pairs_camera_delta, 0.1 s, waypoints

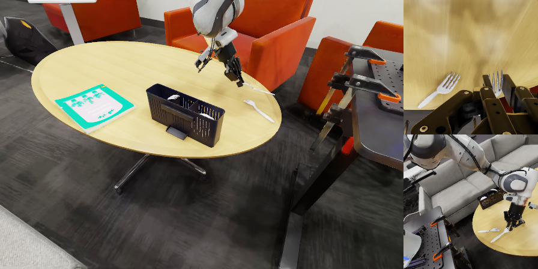R 157 -213 801, 50 72 48, 36 -68 64, 21. Camera 453, 3 -71 -70

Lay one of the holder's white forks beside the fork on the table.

position x=-13 y=+22 z=+13 rotation rx=-2.5 ry=-0.5 rz=+0.3 grip=-21
